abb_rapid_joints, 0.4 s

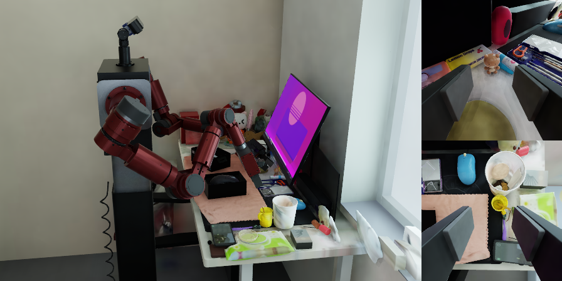R joints 142 -95 53 93 15 -118 -138, 459 -297 175, 40 0 -91, 1 -100 0, 45. L joints -110 -100 123 -66 -12 29 11, 622 134 43, 66 -55 -51, -64 -77 0, 46. Camera 79 -1767 882, 13 93 -34, 99 -14 0
T_ROB_R: MoveAbsJ [142.3,-95.4,52.9,92.8,14.5,-117.9,-137.8], vmax, fine, tool0;
T_ROB_R: g_MoveTo 45.2;
T_ROB_L: MoveAbsJ [-110.2,-100.0,123.1,-65.9,-12.2,28.8,10.9], vmax, fine, tool0;
T_ROB_L: g_MoveTo 46.4;

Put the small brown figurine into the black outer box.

T_ROB_R: g_MoveTo 44.5;
T_ROB_L: MoveAbsJ [-118.2,-103.8,123.8,-48.1,-17.6,19.3,13.9], vmax, fine, tool0;
T_ROB_L: g_MoveTo 36.2;
